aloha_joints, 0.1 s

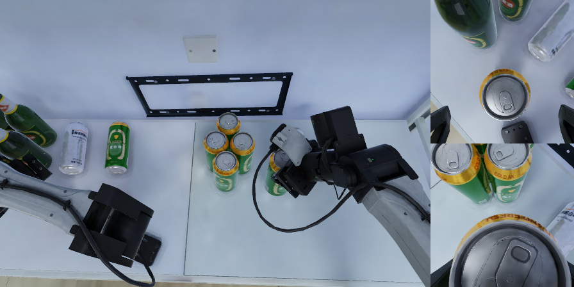R joints 38 92 83 -54 -17 -28, 274 -30 197, 16 50 -85, 94 -33 -1, 66. L joints 94 57 63 -74 10 22, 12 514 205, 13 38 -91, 94 -33 0, 98. Camera -1 3 787, 42 21 -88, 37 -93 -5
[1.649, 0.995, 1.095, -1.289, 0.166, 0.389, 1.00, 0.666, 1.607, 1.454, -0.943, -0.297, -0.491, 0.68]

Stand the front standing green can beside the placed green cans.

[1.649, 0.995, 1.095, -1.289, 0.166, 0.389, 1.00, 0.707, 1.680, 1.547, -0.884, -0.383, -0.577, 0.26]
